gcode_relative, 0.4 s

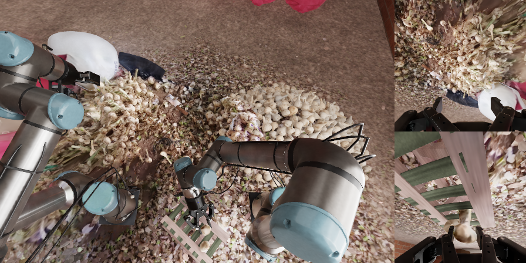R -86 -53 200, -70 -32 -64, 50 -86 -12, 44. L 377 412 579, 50 1 -87, -1 100 0, 87. Camera -142 -22 1130, 50 1 -87, 2 -100 0

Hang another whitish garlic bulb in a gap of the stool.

T1 G91 G1 X-0.1 Y0.2 Z-10.7 A0.0 B0.0 C0.0 S4.0
